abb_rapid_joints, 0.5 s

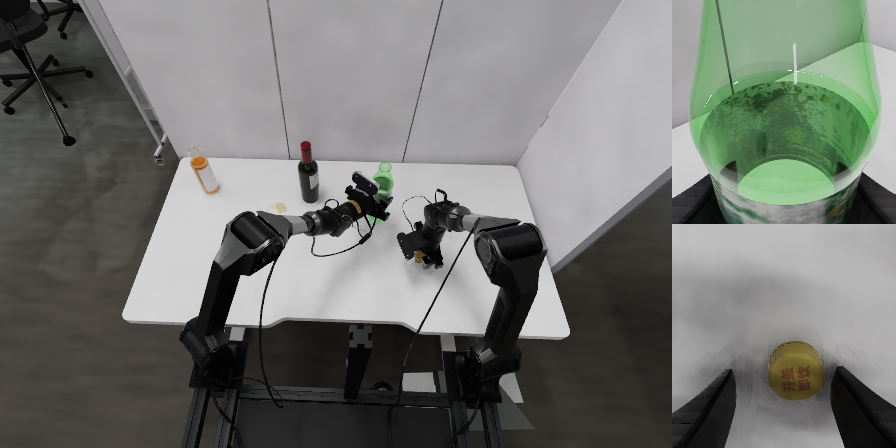R joints 16 112 -61 -3 43 -91, 317 -213 19, -1 0 -100, 94 33 -1, 54. L joints -43 124 -77 -3 -22 3, 451 -84 131, 71 -61 -37, -65 -76 0, 54. Camera -186 9 937, 55 3 -84, 5 -100 0
T_ROB_R: MoveAbsJ [15.7,112.2,-60.6,-3.4,43.5,-90.8], vmax, fine, tool0;
T_ROB_R: g_MoveTo 53.6;
T_ROB_L: MoveAbsJ [-42.5,124.4,-77.2,-2.9,-22.1,3.5], vmax, fine, tool0;
T_ROB_L: g_MoveTo 54.4;

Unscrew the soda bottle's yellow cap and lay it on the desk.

T_ROB_R: MoveAbsJ [13.9,103.3,-57.4,-3.1,46.2,-87.1], vmax, fine, tool0;
T_ROB_R: g_MoveTo 53.7;
T_ROB_L: MoveAbsJ [-43.8,125.7,-79.6,-2.6,-20.9,3.4], vmax, fine, tool0;
T_ROB_L: g_MoveTo 39.1;
